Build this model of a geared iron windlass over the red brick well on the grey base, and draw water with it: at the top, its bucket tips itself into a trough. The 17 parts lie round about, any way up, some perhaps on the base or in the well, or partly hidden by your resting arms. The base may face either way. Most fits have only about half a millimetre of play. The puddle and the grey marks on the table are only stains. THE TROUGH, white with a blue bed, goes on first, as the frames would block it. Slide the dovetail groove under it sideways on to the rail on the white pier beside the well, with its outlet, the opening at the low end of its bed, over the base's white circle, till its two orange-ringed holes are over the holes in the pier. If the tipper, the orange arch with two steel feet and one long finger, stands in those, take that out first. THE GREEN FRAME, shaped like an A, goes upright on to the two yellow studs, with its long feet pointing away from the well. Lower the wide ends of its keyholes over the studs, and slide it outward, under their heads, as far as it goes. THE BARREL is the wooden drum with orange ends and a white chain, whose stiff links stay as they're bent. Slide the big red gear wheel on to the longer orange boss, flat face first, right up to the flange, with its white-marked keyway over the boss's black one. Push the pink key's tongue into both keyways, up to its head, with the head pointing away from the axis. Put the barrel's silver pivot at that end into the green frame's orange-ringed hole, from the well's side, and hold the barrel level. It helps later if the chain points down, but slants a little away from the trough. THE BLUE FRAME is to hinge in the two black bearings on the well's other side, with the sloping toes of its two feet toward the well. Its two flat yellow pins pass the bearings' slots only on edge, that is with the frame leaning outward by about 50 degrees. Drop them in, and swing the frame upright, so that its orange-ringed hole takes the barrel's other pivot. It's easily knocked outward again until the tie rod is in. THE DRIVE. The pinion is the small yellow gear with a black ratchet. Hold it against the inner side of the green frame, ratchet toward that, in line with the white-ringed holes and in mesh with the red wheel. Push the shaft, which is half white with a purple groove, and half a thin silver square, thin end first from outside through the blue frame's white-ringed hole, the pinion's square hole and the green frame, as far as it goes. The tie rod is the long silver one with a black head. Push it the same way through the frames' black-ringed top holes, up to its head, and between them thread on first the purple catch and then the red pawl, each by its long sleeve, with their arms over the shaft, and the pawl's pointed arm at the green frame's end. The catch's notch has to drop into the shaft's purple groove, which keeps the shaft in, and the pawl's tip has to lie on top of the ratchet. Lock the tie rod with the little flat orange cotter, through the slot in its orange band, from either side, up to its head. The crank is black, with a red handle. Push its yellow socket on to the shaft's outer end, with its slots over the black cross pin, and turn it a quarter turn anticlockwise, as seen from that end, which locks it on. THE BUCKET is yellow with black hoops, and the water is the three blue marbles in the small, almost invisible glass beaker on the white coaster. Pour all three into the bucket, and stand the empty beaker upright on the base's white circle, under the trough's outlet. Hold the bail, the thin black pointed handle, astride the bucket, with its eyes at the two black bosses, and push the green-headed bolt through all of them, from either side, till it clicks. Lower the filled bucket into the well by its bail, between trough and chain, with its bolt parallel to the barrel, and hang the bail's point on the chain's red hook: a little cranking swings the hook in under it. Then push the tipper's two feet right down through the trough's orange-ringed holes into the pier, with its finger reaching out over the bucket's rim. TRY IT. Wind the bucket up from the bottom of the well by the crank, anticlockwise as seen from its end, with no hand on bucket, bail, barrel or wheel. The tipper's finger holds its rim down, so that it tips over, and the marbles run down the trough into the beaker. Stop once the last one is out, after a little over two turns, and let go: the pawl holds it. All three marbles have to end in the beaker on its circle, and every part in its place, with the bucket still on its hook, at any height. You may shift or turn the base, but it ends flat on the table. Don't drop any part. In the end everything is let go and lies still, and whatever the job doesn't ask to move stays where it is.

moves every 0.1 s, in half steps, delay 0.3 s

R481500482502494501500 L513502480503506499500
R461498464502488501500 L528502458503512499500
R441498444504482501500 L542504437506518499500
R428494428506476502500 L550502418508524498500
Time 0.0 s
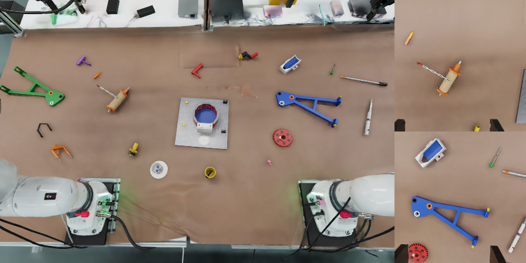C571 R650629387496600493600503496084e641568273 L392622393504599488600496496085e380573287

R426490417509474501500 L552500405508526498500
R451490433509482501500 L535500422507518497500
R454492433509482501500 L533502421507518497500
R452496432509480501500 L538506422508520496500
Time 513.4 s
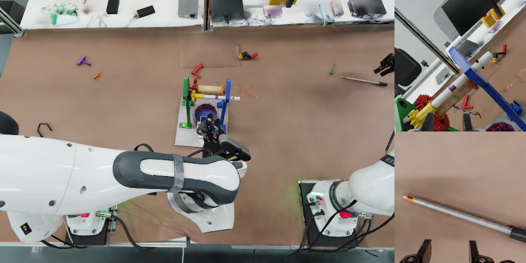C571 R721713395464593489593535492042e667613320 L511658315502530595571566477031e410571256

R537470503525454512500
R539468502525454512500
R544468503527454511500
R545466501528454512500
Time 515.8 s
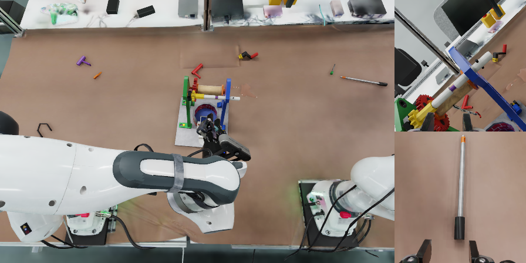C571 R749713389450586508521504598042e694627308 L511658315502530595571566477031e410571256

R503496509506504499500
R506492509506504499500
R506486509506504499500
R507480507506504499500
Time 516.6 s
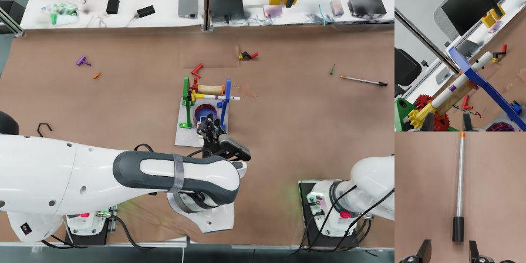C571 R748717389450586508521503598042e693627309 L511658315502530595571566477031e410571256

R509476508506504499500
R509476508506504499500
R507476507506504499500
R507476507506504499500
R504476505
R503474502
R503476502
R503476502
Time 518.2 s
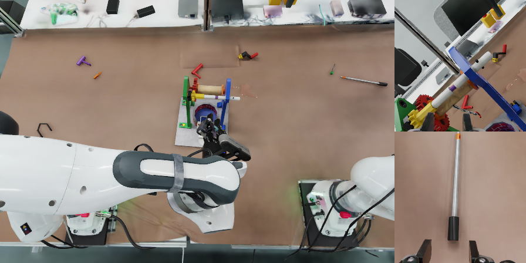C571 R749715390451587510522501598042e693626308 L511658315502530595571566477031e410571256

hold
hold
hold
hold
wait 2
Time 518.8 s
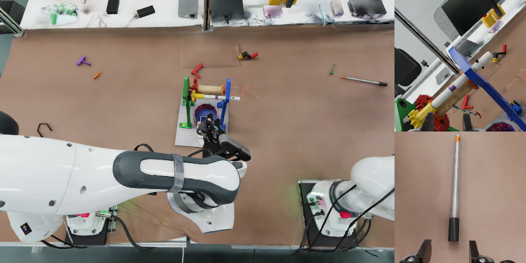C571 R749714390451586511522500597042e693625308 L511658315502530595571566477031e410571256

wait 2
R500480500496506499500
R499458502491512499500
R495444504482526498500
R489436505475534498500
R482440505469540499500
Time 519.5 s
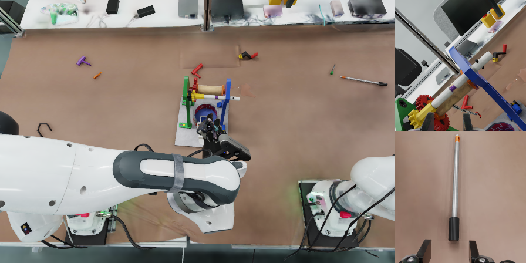C571 R749713390451586512524501597042e693624308 L511658315502530595571566477031e410571256

R478450500467542499500
R479462496467544499500
R480470494467546499500
R479474491468546498500
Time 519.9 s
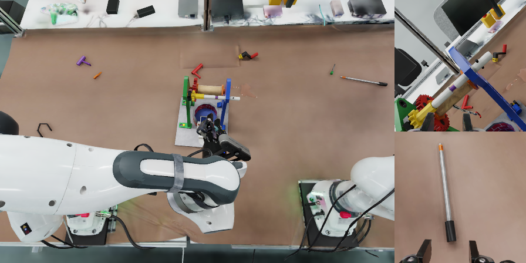C571 R749705393454588512541509591042e691621308 L511658315502530595571566477031e410571256

R479474491468546498500
R480476494469548496500
R482476495470548494500
R483478496472548496500
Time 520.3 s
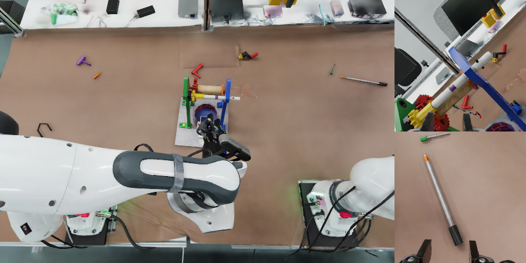C571 R747700394457590510562521576042e688617309 L511658315502530595571566477031e410571256

R485480497473550494500
R485482497473550494500
R485482497474550492500
R484482499474550492500
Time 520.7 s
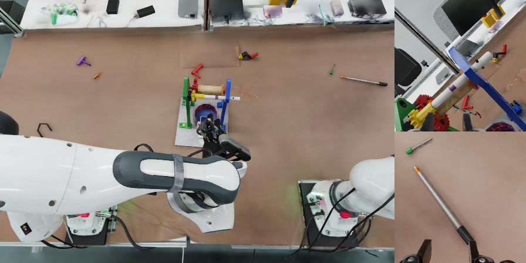C571 R745697394460591507577529557042e685614310 L511658315502530595571566477031e410571256

R484482499475550491500
R482484498477550492500
R482484498477552492500
R482484498478552493500
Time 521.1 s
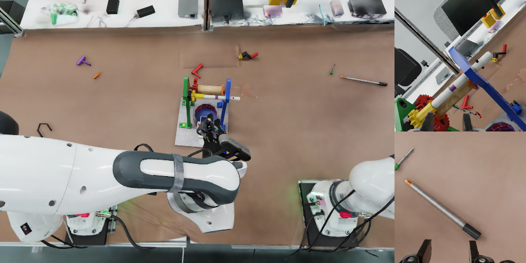C571 R743695395464593506590533528042e681611311 L511658315502530595571566477031e410571256

R482484498479552491500
R482484498479552491500
R481486497479552491500
R481486497481552489500
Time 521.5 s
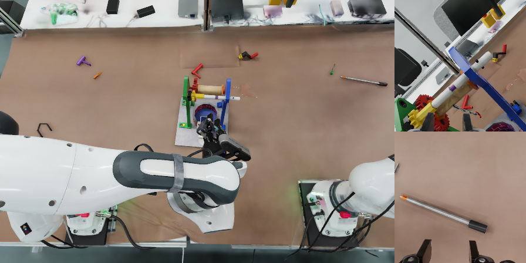C571 R741693396468595504595532499042e677608312 L511658315502530595571566477031e410571256

R481486497482552491500
R481486497482552491500
R479486496482554491500
R481486497485554490500
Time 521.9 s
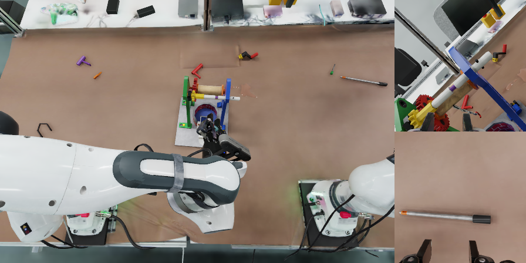C571 R738692396472596503592527471042e672605313 L511658315502530595571566477031e410571256

R481488497485554490500
R479488496485554490500
R477490494488554489500
R476490496488554489500
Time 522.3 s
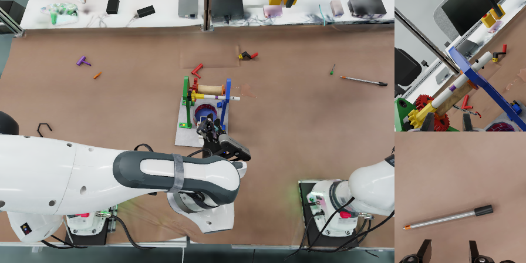C571 R735691397476597502581521445042e668603313 L511658315502530595571566477031e410571256

R476490496488554489500
R476492496489554491500
R476492496491554489500
R477494494492554490494
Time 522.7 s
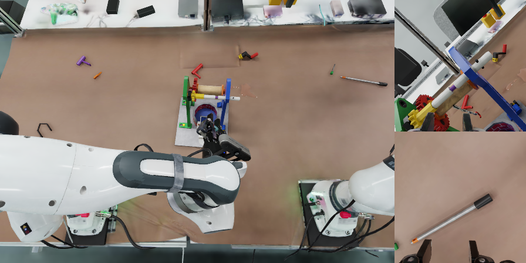C571 R732691397481598501563513423042e663600314 L511658315502530595571566477031e410571256

R474496495492554490494
R474498495492554490494
R474500495494556491500
R473504497495556489500
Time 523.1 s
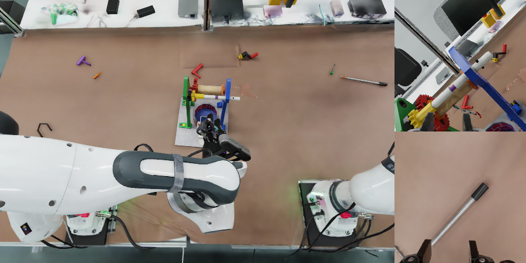C571 R730692397484599501542507410041e658598314 L511658315502530595571566477031e410571256

R473506497497556491500
R472514498498556492500
R471520500498556492500
R474534499500548493500
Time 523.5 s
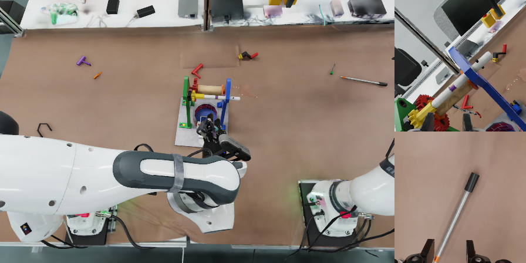C571 R726695397489599500516502401036e653596314 L511658315502530595571566477031e410571256

R479542503503540495500
R484542506505532496500
R493528507505522496500
R501522510505514496500
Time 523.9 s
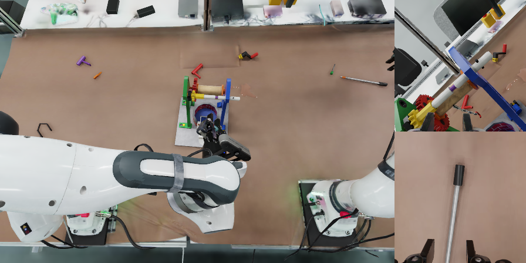C571 R721701396493600499486498401036e648596314 L511658315502530595571566477031e410571256

R503520514505510496500
R504520515504506498500
R505520518502504497500
R504520519
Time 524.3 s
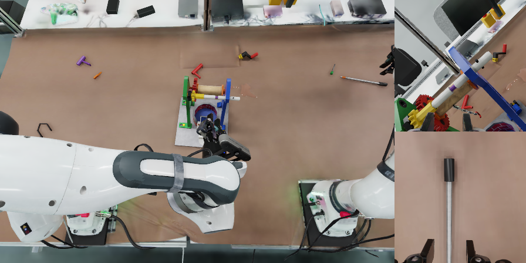C571 R719707395494600500476499403036e645596315 L511658315502530595571566477031e410571256

R506518521504504498500
R506518521504504498500
R508516520504504498500
R508510520504504498500
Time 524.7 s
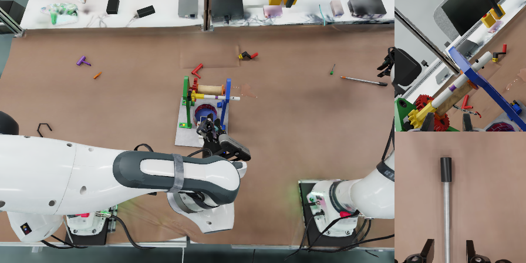C571 R719710395494600500476499403036e645597316 L511658315502530595571566477031e410571256

R508504520504504498500
R508500520504504498500
R508496520506504499500
R508496520506502499500
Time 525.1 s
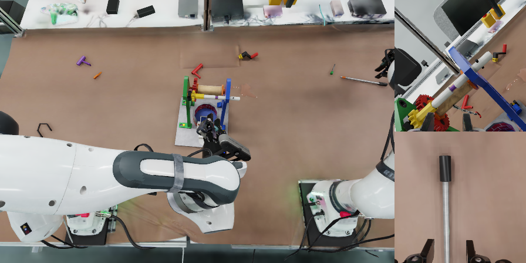C571 R718713395494600500475498403036e645598317 L511658315502530595571566477031e410571256

R508496520506502499500
R508496520506502499500
R508496520506502499500
R509496518506502499500
R509496516
R509498511
R509498508
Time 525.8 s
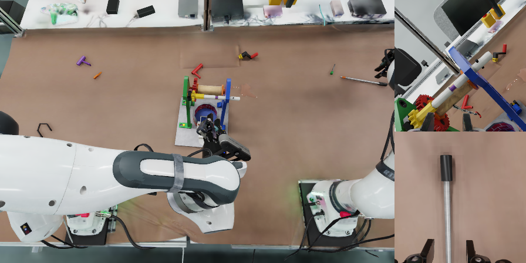C571 R718713395494600500474499403036e645598317 L511658315502530595571566477031e410571256

R509498508
R509498508
R509498508
R509498508
R509498508
R508498506
R505500503
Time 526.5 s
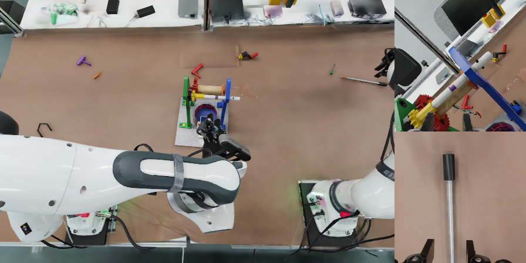C571 R718713396494600502473501404036e645599317 L511658315502530595571566477031e410571256

hold
hold
hold
hold
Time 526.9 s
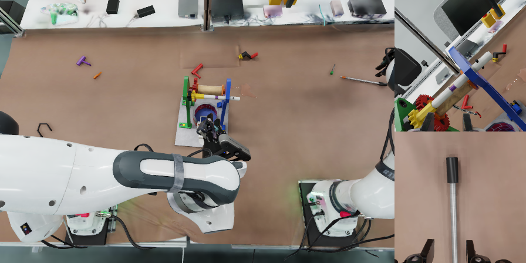C571 R720713397495600502473501404036e645599317 L511658315502530595571566477031e410571256

hold
hold
R496500499
R494500498
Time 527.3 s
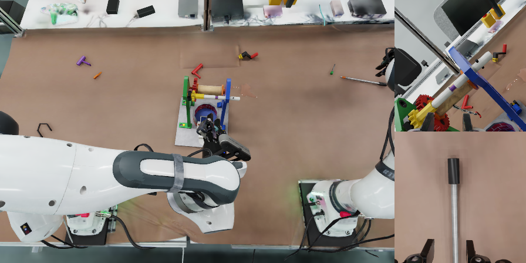C571 R720712397495600503474501403036e645600318 L511658315502530595571566477031e410571256

R496504499496500499500
R496510502
R499518502
R500524500
R498528499
R497528501
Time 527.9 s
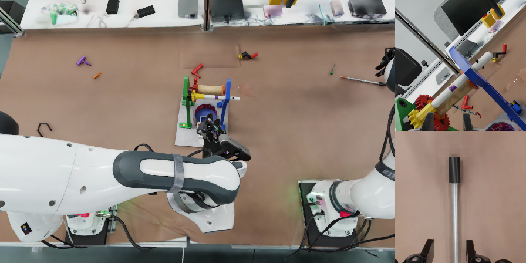C571 R720713398495600502475501403036e645600318 L511658315502530595571566477031e410571256

R498528503
R499528504
R499528504
R501530506
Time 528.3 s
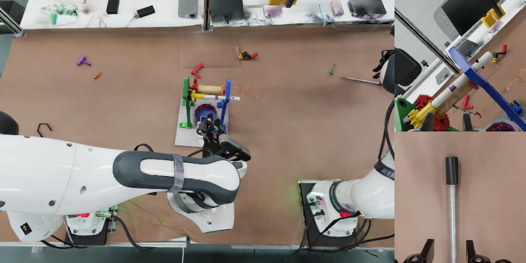C571 R720717397496600500474499403036e645603320 L511658315502530595571566477031e410571256

R503530507
R504530508
R506530506
R506530506
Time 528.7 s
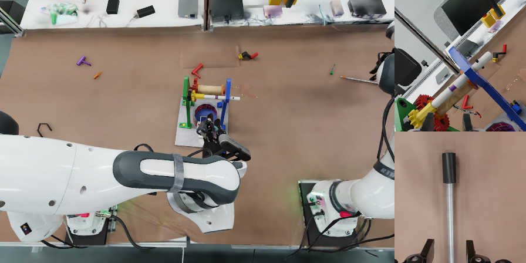C571 R719721397495600499474498403036e644605321 L511658315502530595571566477031e410571256

R506530506
R506528506
R507522507
R506520509
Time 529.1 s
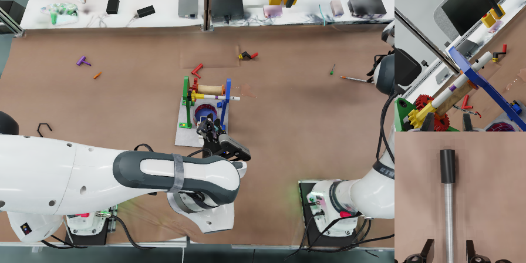C571 R718725397496600499474498403036e644607322 L511658315502530595571566477031e410571256

R506520509
R506516509
R504516508
R504516508
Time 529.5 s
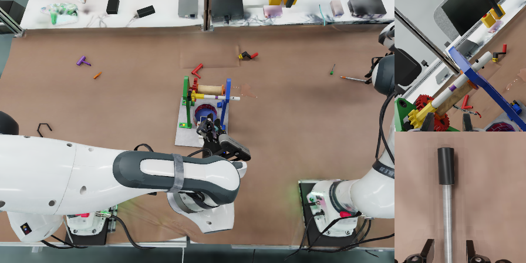C571 R718728397496600499474498403036e645608323 L511658315502530595571566477031e410571256

R504512508
R504508508
R504504508
R504502508
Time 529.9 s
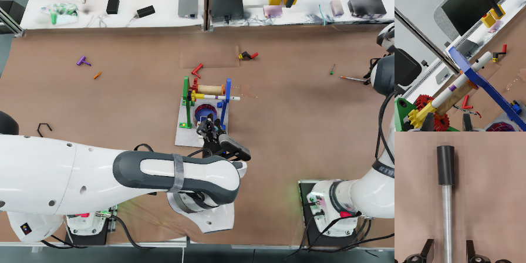C571 R718730397496600499474498403036e645609323 L511658315502530595571566477031e410571256

R504502505
hold
hold
R497496501
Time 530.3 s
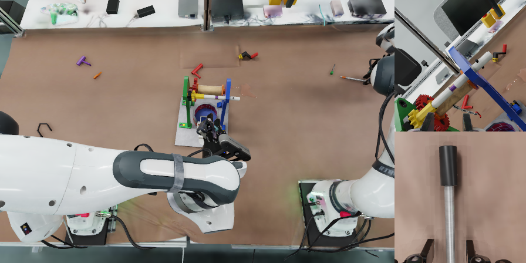C571 R719731397496600500474499403036e645610324 L511658315502530595571566477031e410571256

R496494499
R496494499
R497494498
R497494498
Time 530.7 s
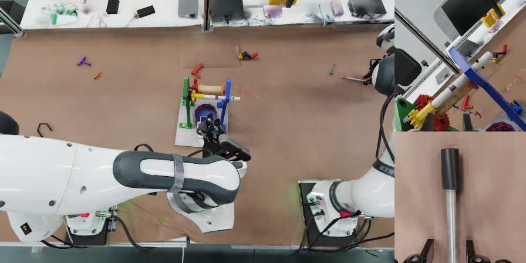C571 R720732398496600501474500403036e646610324 L511658315502530595571566477031e410571256

R497494498
R497494498
R497496498
R497496498
R497496498
R497496498
R497496498
R497496498
R496498495
R496500495
R497500493
R497502493
R497502493
